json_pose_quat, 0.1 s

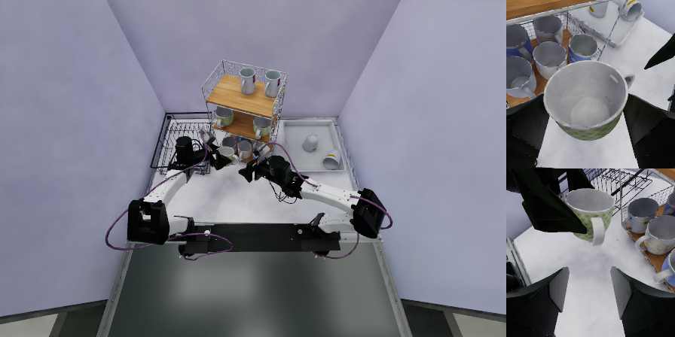R 239 33 238, 58 79 -20, 75 -62 -24, 58. L 317 131 223, 48 -85 -23, -83 -52 20, 84. Camera -181 -1 956, 50 0 -87, -1 -100 -1
{"right": {"position": [0.239, 0.033, 0.238], "rotation": [0.352, -0.731, -0.260, -0.524], "gripper": 0.058}, "left": {"position": [0.317, 0.131, 0.223], "rotation": [0.367, 0.712, -0.325, 0.502], "gripper": 0.084}}

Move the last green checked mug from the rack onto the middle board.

{"right": {"position": [0.244, 0.037, 0.224], "rotation": [0.352, -0.735, -0.257, -0.519], "gripper": 0.059}, "left": {"position": [0.320, 0.122, 0.237], "rotation": [0.377, 0.688, -0.343, 0.517], "gripper": 0.044}}
